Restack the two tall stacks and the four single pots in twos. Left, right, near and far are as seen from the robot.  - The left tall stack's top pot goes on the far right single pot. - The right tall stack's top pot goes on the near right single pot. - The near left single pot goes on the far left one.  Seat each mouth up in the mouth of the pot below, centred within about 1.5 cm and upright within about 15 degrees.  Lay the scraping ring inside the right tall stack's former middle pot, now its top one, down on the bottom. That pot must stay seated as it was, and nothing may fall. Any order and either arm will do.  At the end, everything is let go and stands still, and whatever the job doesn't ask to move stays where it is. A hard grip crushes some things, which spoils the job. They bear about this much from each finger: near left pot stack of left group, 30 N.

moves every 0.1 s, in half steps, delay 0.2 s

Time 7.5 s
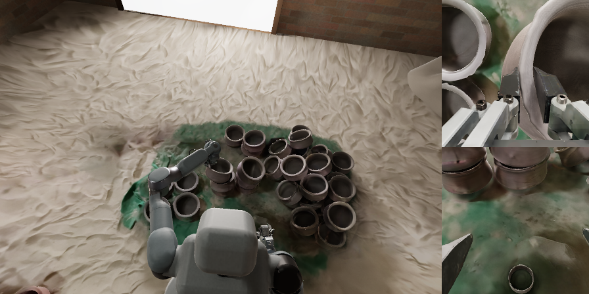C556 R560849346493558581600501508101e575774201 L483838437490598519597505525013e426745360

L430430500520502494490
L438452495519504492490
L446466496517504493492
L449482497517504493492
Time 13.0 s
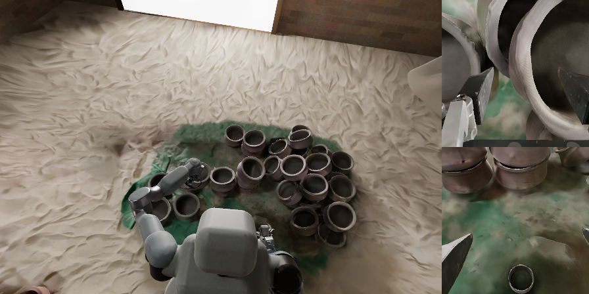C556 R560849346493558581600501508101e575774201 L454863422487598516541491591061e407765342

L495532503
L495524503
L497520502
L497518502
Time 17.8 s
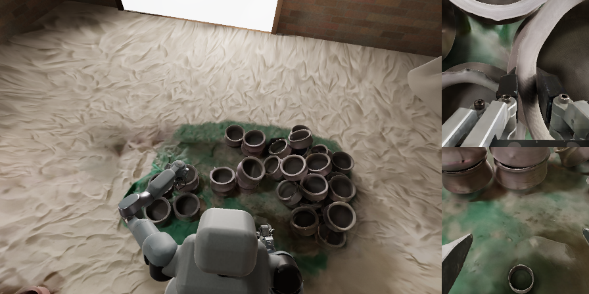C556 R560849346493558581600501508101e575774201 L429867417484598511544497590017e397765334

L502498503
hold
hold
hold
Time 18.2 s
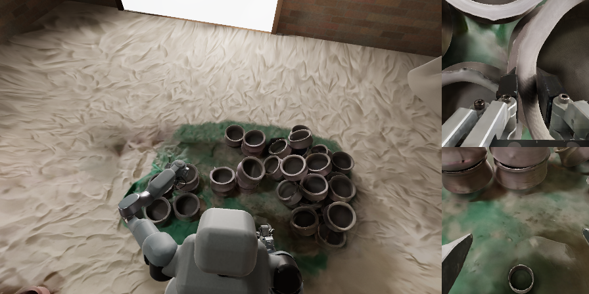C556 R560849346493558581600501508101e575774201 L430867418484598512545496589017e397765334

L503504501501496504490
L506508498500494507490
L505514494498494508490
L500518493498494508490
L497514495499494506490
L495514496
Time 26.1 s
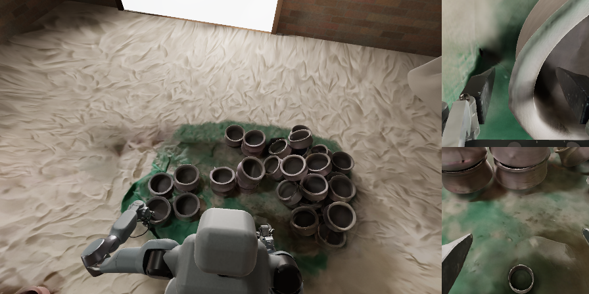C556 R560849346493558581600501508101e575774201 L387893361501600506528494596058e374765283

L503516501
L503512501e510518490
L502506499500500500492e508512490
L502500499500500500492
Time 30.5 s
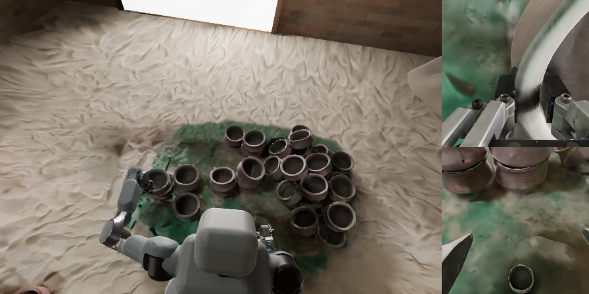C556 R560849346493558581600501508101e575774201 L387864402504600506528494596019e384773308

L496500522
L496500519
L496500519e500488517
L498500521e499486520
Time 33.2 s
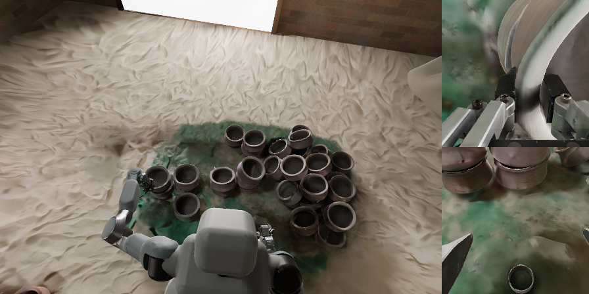C556 R560849346493558581600501508101e575774201 L386870410506599515528484595019e386773310

L498516487
L496512488
L496512488
L496512488
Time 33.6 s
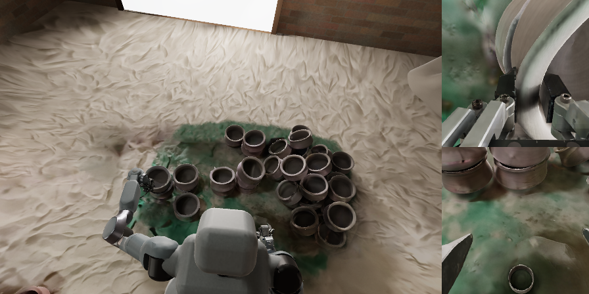C556 R560849346493558581600501508101e575774201 L386871410506599515528483595019e386773310

L498512487
L499512488
L499508491
L497506492
L495506493
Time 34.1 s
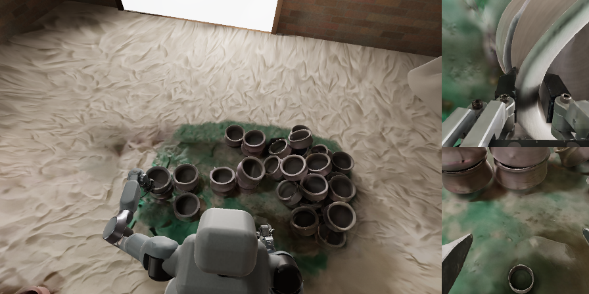C556 R560849346493558581600501508101e575774201 L387872410507599515528484595019e386773310

L495506493
R498494518502492499494 L495504493497500499534
R497490538503484501494 L495504493498500501534
R499484559504478499488 L500498500500500500526
R500484566504476499491 L507496503502502499509
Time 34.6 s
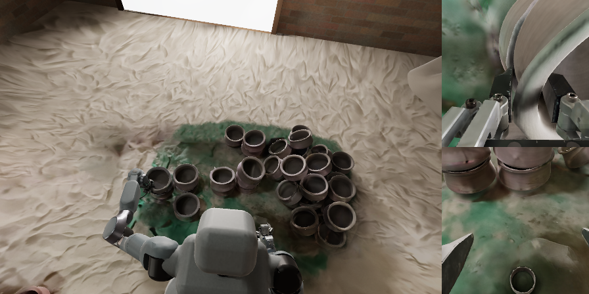C556 R559848349489558581599501512098e578775203 L386873408506599514528485595034e386773310

R502482569506476501487 L503472501
R504482568506476498491 L502446499
R503486561506480498487 L492430498
R502488552504482499491 L488428494
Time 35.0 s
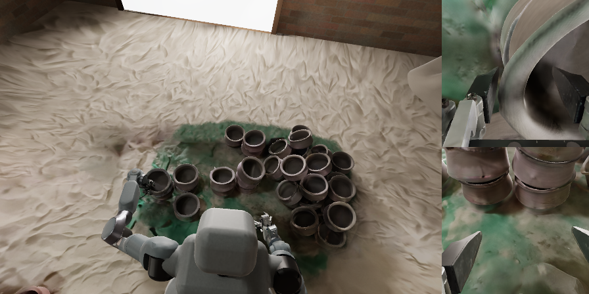C556 R558844361474555580595501530084e589782214 L385870407506599513528486595051e385772309

R502492545502484499494 L482430488
R500490549503484501491 L470442482e479480473
R498488553503482501492 L457456476e481482472
R501490543502484499495 L461470479
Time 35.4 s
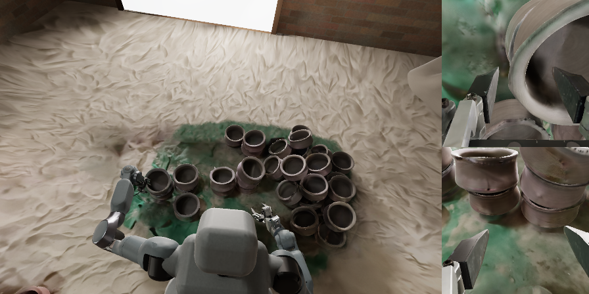C556 R558841372464553577591500542072e598786225 L381856405506599514528485595051e379766304

R502490545503484501495 L458470478
R498490550503482501500 L455468473
R502492545504486499500 L458472478
R500488549504484499500 L467474484
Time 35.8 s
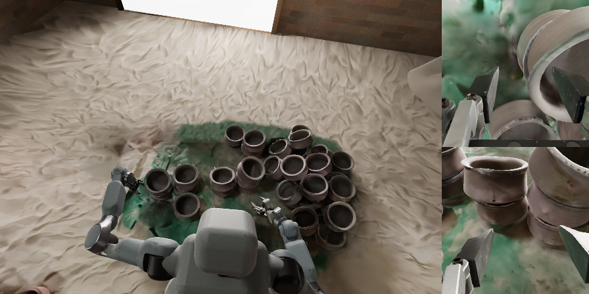C556 R556839381454551573584500554064e604788237 L372850399506599514528485595051e375762299

R497490558503480501500 L470476482
R503482574504478499500 L479482490e498500490
R502484569504478499500 L494494499e505514497
R503484571504480499500 L509500503
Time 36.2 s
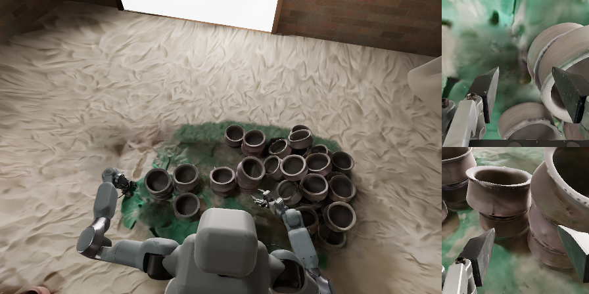C556 R555836392444549567576498565062e609790251 L364845395506599514528485595051e371757295

R502488567503480501500 L504498502
R505494543502488499500 L502496503
R505496535502492499500 L502498503
R496496532501488502500
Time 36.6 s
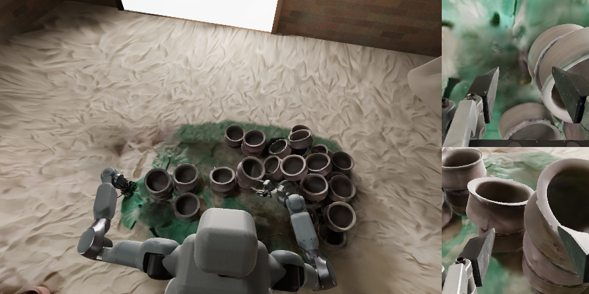C556 R555832405434547559566496575062e611790269 L364845395506599514528485595051e372758295

R500490539503490501500
R503494532502492499500
R500498517
R500500514500496500500
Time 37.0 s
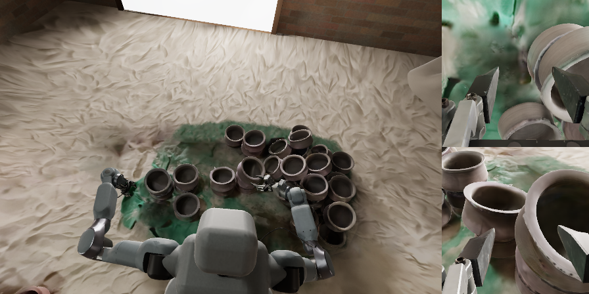C556 R555831411430546555560495580062e611789279 L364845395506599514528485595051e372758295

R499500513
R500496517501496502500
R497496514503494501500
R499498516
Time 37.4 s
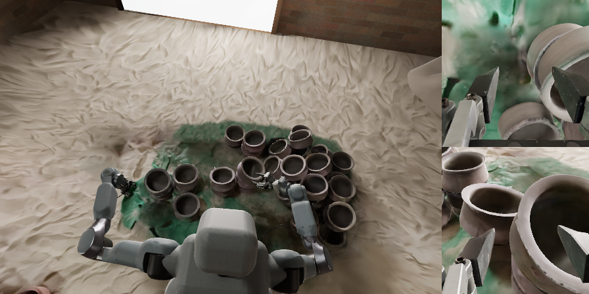C556 R554830414428545553557495582062e611789283 L364845395506599514529485595051e372758295

R499498516500496500500
R500498510
R502500506
hold
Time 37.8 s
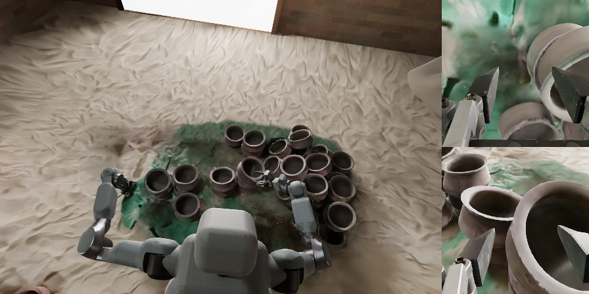C556 R554829417427545551555495583062e610789287 L364845395506599514529485595051e372758295

hold
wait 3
R488516504498498497500
R475532505495498493500
R465538512
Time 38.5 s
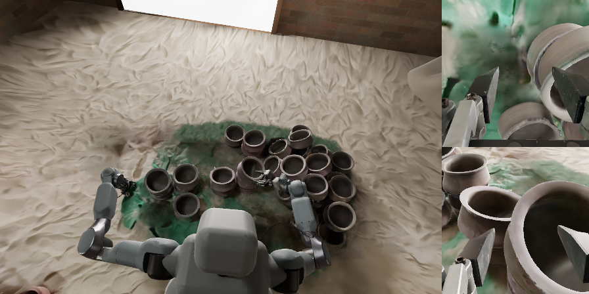C556 R554830417427546551554494584062e609789289 L364845395506599514529485595051e372758295

R467536518
R482522513
R485518510
R486520515
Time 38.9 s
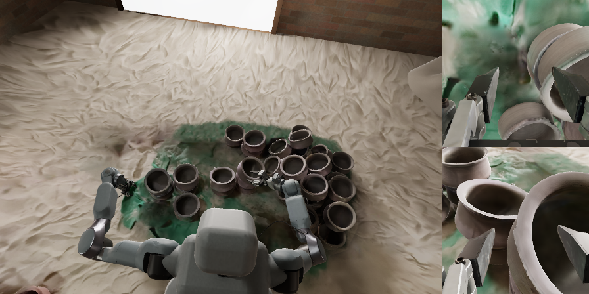C556 R547837420427548549553495584062e606790292 L364845395506599514529485595051e372758295

R479520512
R488516511
R491512508
R493510507
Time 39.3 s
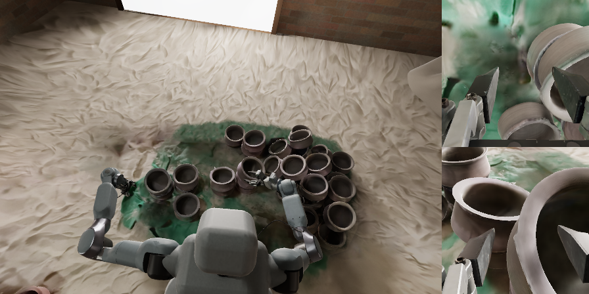C556 R544840422427548549553495584062e603792295 L364845395506599514529485595051e372758295

R493510507
R493510507
R491510508
R495508506
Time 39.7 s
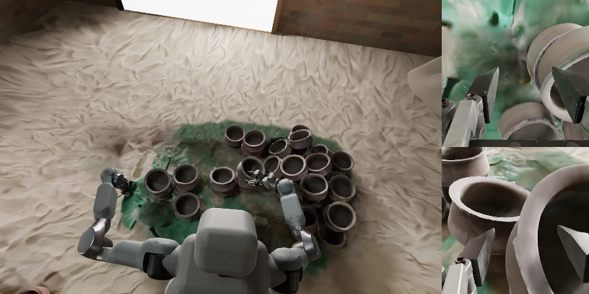C556 R542842423427548549553495584062e601792296 L364845395506599514529485595051e372758295

R498504504499500498460
R501502502499502498460
R501500502500502500460
R500498500500500500468
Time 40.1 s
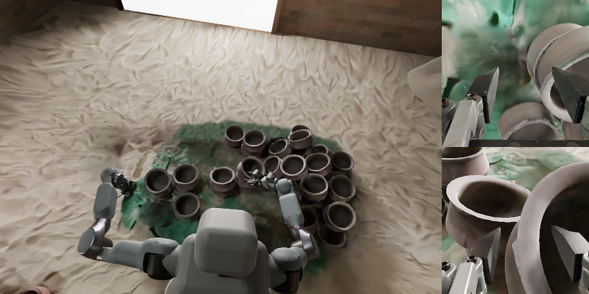C556 R541844424428549549554495584041e600792298 L364845395506599514529485595051e372758295

R500500500500500500479
R500500500500500500480
R500500500500500500480
hold
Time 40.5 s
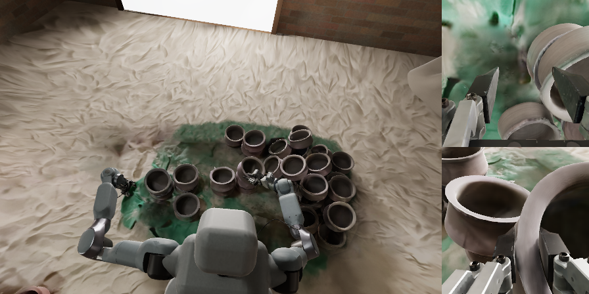C556 R541844424428549549554495584021e600792297 L364845395506599514529485595051e372758295

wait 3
R500488500
R500474500
R500450500
R494432502
R474408498507494500490
R459392490509492499490
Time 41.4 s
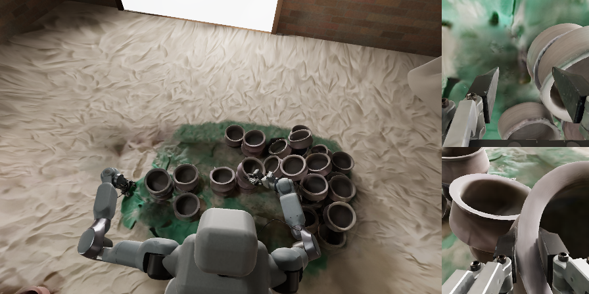C556 R542841422429551548554497584020e602792297 L364845395506599514529485595051e372758295

R442408479509488499490
R436430474509486499490
R452456480507488500490
R452458480506488498490
